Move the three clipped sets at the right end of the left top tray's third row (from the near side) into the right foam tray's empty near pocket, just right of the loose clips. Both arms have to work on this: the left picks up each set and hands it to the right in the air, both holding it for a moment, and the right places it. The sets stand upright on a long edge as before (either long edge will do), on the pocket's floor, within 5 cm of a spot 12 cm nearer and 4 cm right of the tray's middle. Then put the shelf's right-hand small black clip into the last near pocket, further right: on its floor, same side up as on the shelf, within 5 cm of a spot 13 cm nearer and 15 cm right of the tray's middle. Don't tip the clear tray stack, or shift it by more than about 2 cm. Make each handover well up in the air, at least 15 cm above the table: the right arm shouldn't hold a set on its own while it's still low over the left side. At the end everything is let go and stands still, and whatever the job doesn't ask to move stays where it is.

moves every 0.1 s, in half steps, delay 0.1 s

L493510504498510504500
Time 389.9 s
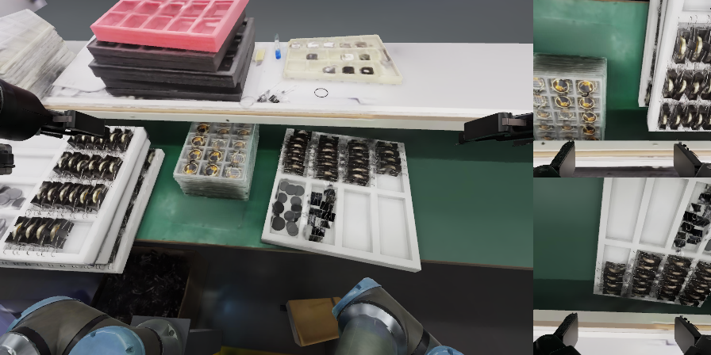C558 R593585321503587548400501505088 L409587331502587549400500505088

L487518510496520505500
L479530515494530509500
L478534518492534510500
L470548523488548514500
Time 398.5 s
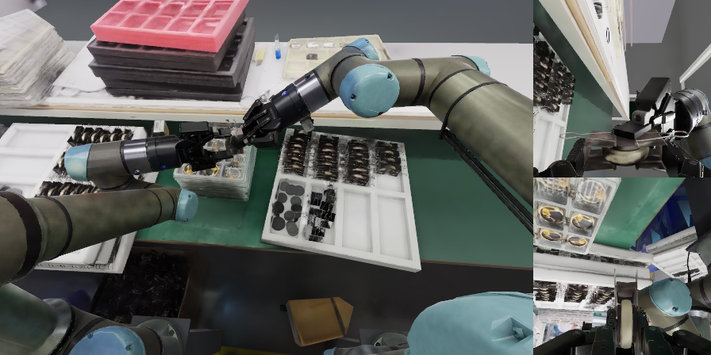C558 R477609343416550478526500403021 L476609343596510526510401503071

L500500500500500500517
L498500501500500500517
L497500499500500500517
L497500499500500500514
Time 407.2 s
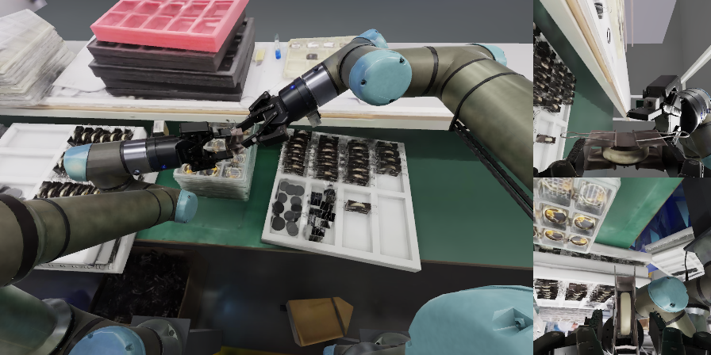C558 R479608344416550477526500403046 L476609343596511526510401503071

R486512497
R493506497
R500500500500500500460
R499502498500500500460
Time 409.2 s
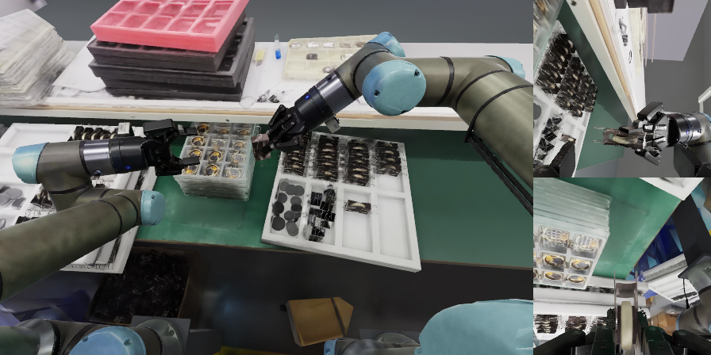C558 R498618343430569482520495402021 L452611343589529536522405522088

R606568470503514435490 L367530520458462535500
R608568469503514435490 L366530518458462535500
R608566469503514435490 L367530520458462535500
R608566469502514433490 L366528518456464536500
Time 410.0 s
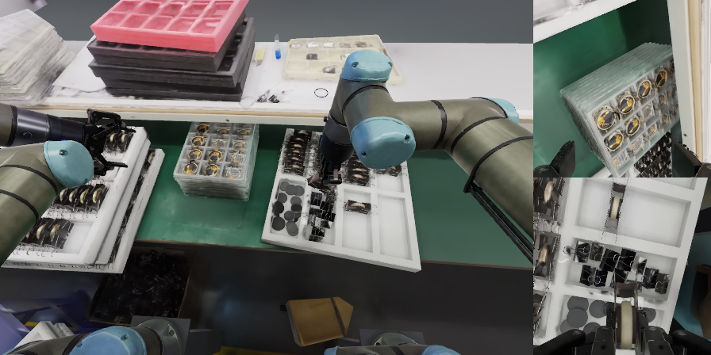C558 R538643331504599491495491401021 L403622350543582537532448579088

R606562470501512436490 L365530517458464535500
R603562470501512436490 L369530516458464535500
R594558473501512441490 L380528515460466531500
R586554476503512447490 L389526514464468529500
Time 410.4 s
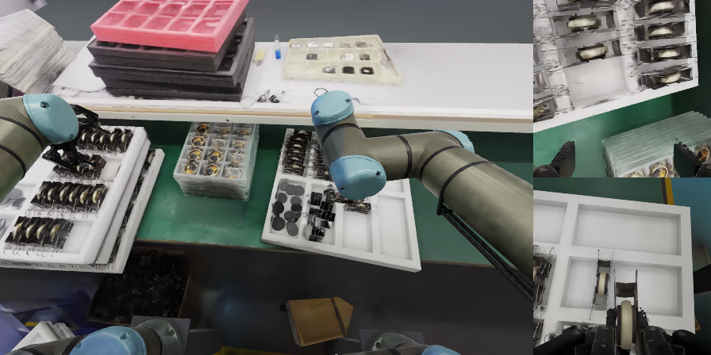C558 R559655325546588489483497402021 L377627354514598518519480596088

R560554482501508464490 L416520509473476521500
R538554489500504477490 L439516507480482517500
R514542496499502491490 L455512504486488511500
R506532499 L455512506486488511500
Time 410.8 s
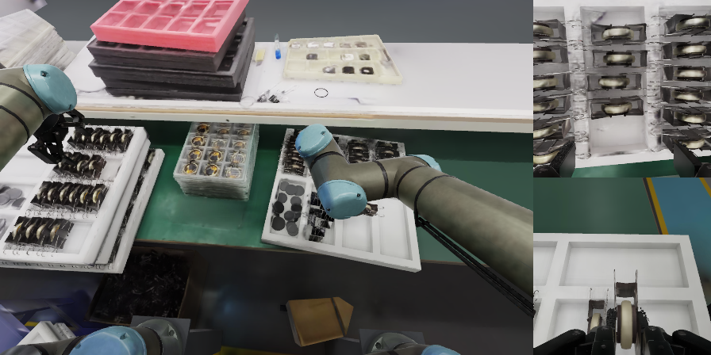C558 R566664323558581488480500402021 L366629355502600507510493599088

R500516500 L472508503490492506500
R500508500 L487506501495496503500
hold
hold
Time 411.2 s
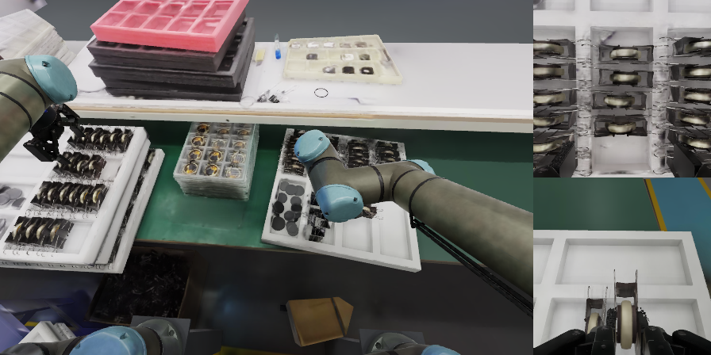C558 R565666323557581488480500402021 L362630355499600503507497600088

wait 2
R503512501 L500518500
R503524501 L500532500
R503538498 L500558500
R502542499 L500574500500498500500
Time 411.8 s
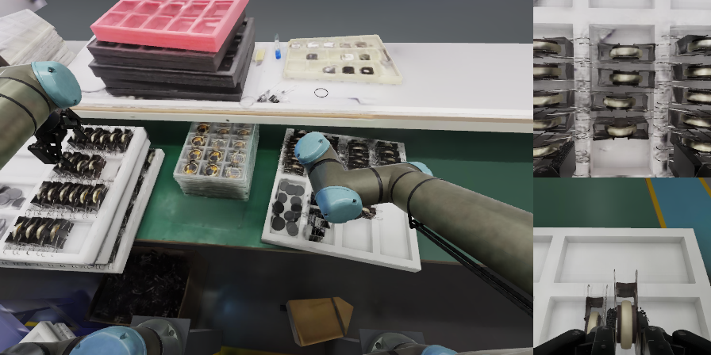C558 R566669323557581488479500402021 L362635355499600503507497600088

R502540499 L502578499
R502536499 L502568499
R502528499 L500548500
R502526499 L500536500
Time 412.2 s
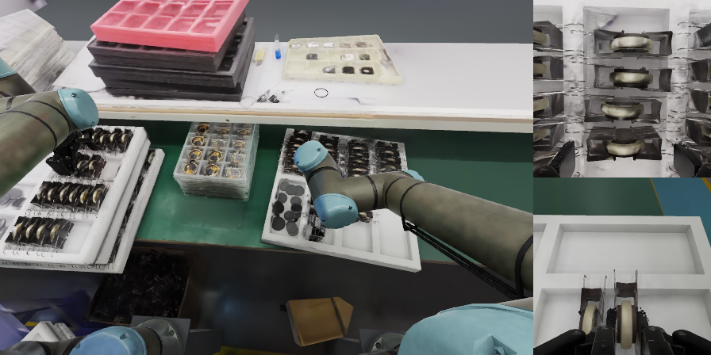C558 R566676323557581488479500402021 L362648355499600503506497600088

R500514500 L500518500
R501506497 L500508500
R501500497500500500514 L500500500500500500460
R500498496500500500509 L500500500500500500460
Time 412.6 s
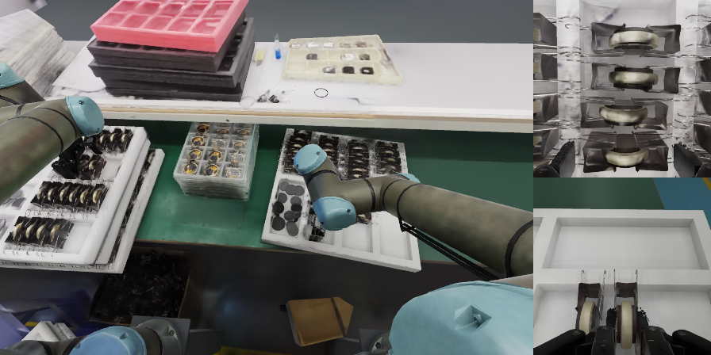C558 R566678323557581488479500402023 L362650355499600503506497600079

R500498496500500500509 L500500500500500500460
L500500500500500500460
L500500500500500500460
L500500500500500500460
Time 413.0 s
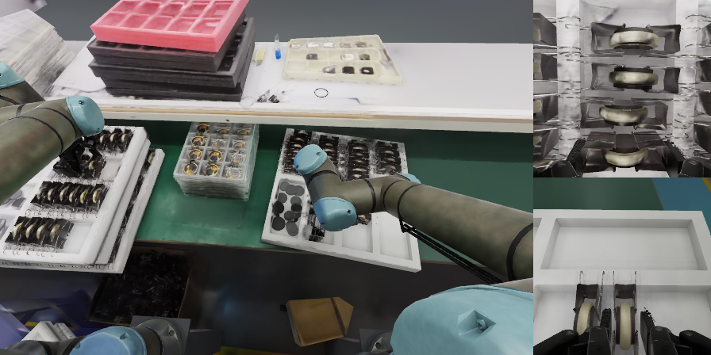C558 R566677323557581488479500402029 L362650355499600503506497600071

hold
R500488500 L500486500
R500478500 L500472500
R498454501 L501440502
R498438501 L501420502
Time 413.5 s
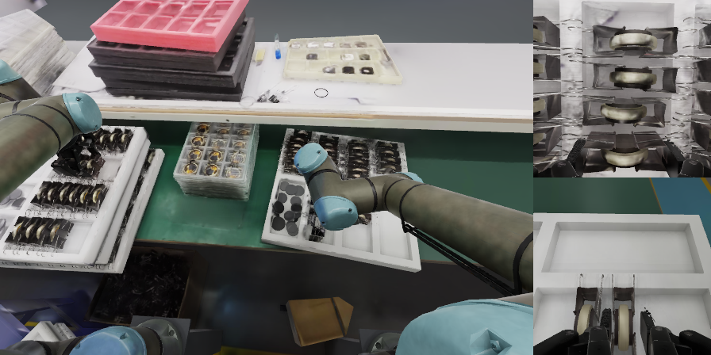C558 R566674322557581487479499402029 L363646355499600502506498600071

R487414506501498506500 L523400500509506495490
R477402509501496513500 L547394497514512489490
R446402519499492533500 L594418492529524478490
R424412525499490548500 L620446490536530471490
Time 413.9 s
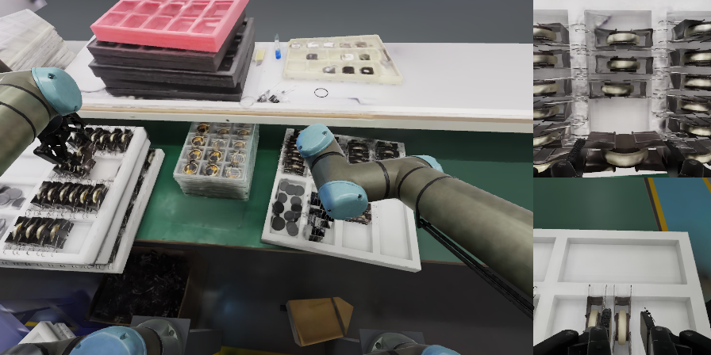C558 R562657324550586489482498402029 L370628355506599510512489599071

R406422529499488559505 L640472487540536466490
R404426531499488559505 L638472488540536466490
R401428530500488561507 L640474487540536466490
R400428533500488561500 L639472486543536467490
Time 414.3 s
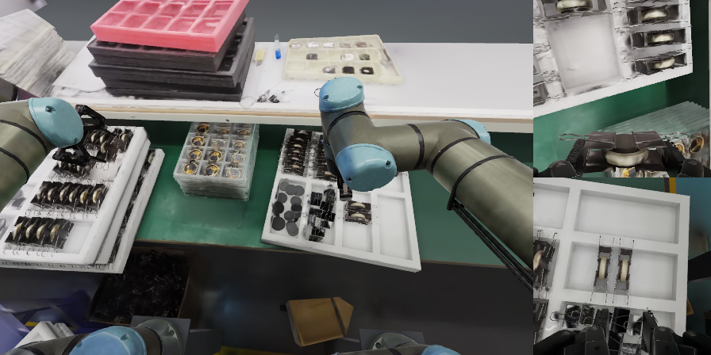C558 R544643329515598490492491401034 L396624352532590531528460587071

R399428531500488561505 L639472486543536467490
R400426533497488560500 L639474486543536467490
R401428530497488560505 L641474485540536466490
R402428532498486562500 L641474485540536466490
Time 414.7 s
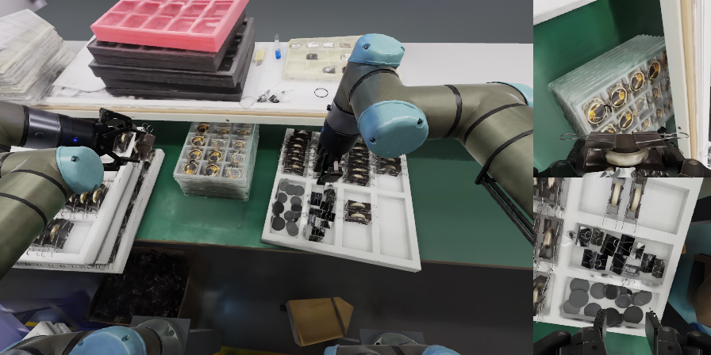C558 R522628335472595488505489401040 L425618349561567543534429562071

R401428530500486561505 L639472483540536466490
R400426533500488561500 L639474483540536466490
R404426531499488559505 L637474482539536467490
R407428531499488559500 L637476482539536467490
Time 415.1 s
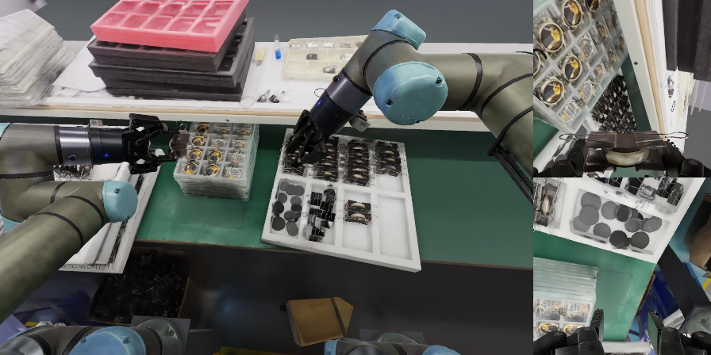C558 R506616340443580485515492401044 L447614347580543541529412537071

R416436528499488552500 L625478482535532469490
R424444525499490548500 L616482483533530470490
R445458517499494533500 L586486487524522478490
R459468513499496526500 L565490491518518484490
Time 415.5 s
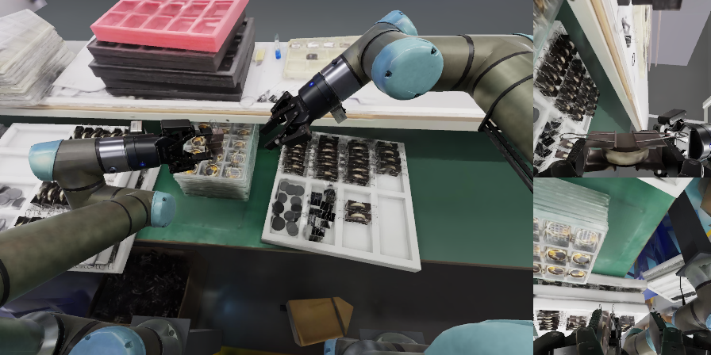C558 R492605344422559480523497403047 L468610344593519531516402512071

R469476510500496519500 L548490494514512489490
R470478512500494519500 L548490494514512489490
R481486507500496512500 L530494496507508493490
R493494504 L512498497502504496490
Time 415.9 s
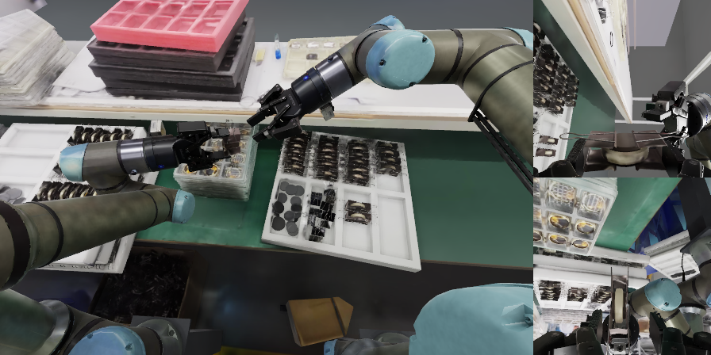C558 R487601346416550477526500403047 L476609343596511526510401503071

hold
hold
hold
hold
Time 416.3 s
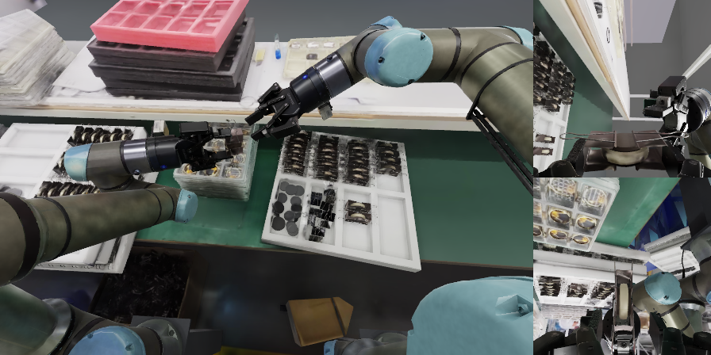C558 R487601346416550477526500403047 L476609343596510526510401503071

R489510497
R478520495
R460534489
R453538489
R458534488500500500495
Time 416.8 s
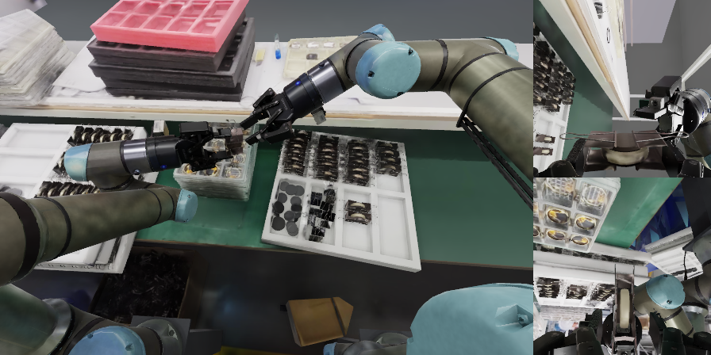C558 R481606344416550478526500403047 L476609343596510526510401503071

R469524491500500500495
R485512495
R493506497
R500502500498500501460
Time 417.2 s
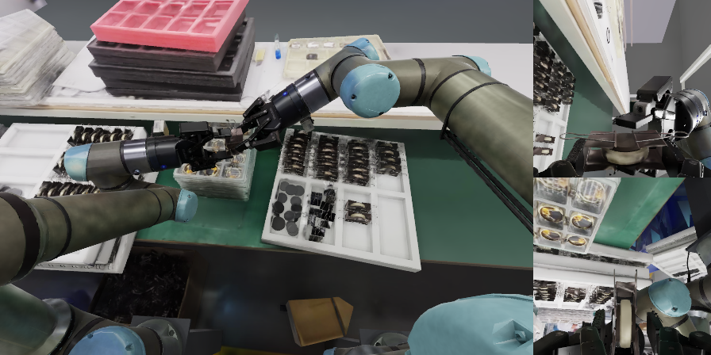C558 R477609343416550478526500403042 L476609343596510526510401503071

R499502498498500501460
R498502501500500500460
R498500501500500500476
R500502500500500500480
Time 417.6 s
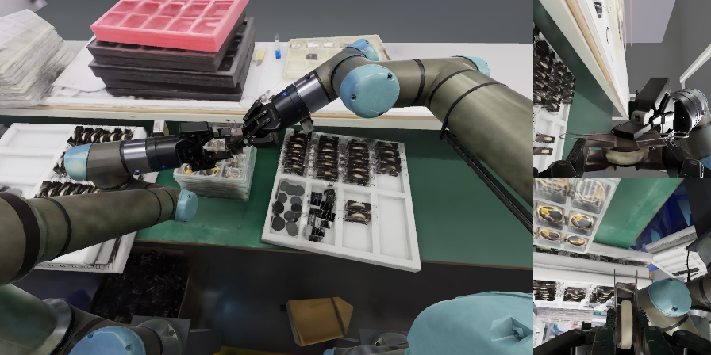C558 R477609343416550478526500403021 L476609343596510526510401503071

R499500498500500500480
R500500500500500500480
hold
L500500500500500500517
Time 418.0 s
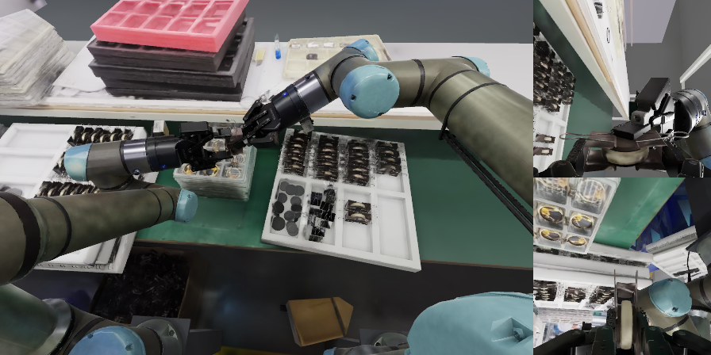C558 R477609343416550478526500403021 L476609343596510526510401503071

L500500500500500500517
L498500501500500500517
L497500499500500500514
R514502503 L486498497
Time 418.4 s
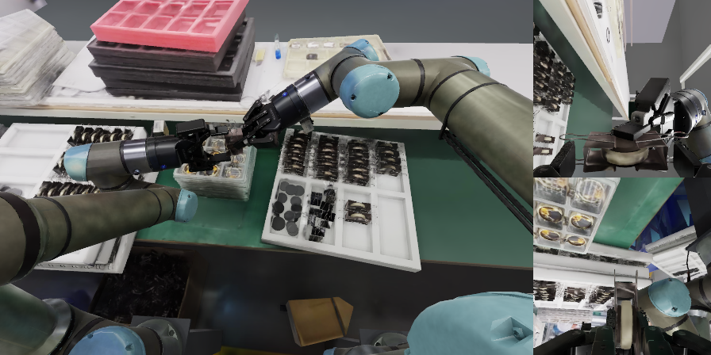C558 R477609343416550478526500403021 L476609343596510526510401503088

R527504507 L474498492
R557512510500502493490 L448488485501500506500
R576520510500504488490 L432482481501500513500
R599540489501508464490 L432470481503500528500
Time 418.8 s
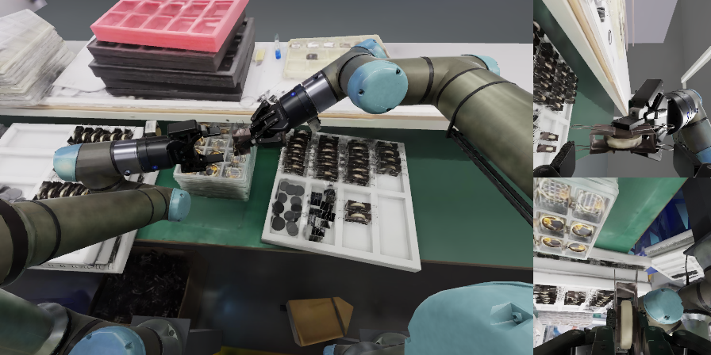C558 R486611345418553478525499403021 L468607341596514526514401503088

R605560469502512445490 L447468486503500536500
R569544472502510457490 L469476488503500528500
R572546472502510457490 L470476490504500526500
R585554467501510448490 L471478492502500527500
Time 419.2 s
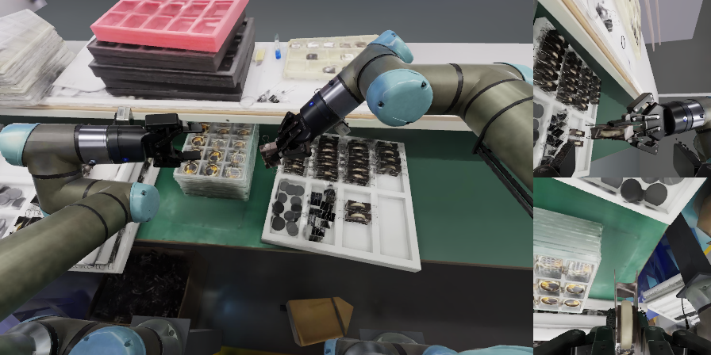C558 R500620340434573483519494402021 L461604339592531526531405503088

R616572453502516426490 L471474492504500526500
R615572454503516428490 L482484494501500518500
R615572454503516428490 L492492498502500508500
R615572454501514429490 L497494499
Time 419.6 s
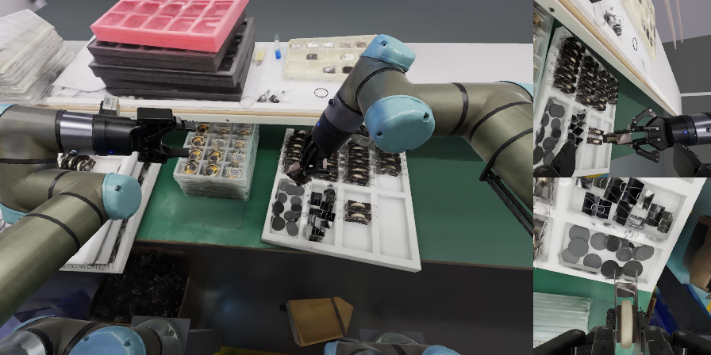C558 R522634332473596489505490401021 L457600338587542526544410501088

R614570452501514429490
R614570452503514428490
R613570455504516430490
R613568455504516430490
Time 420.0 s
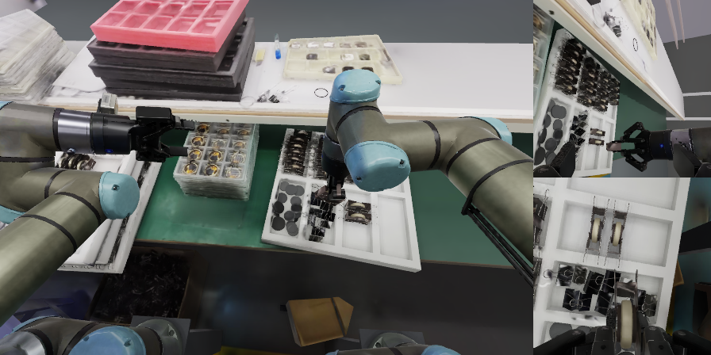C558 R543647323518598491491492401021 L457600338587542527544410501088

R605564457503514435490
R596562458502512438490
R570558469501510455490
R549558480500508469490
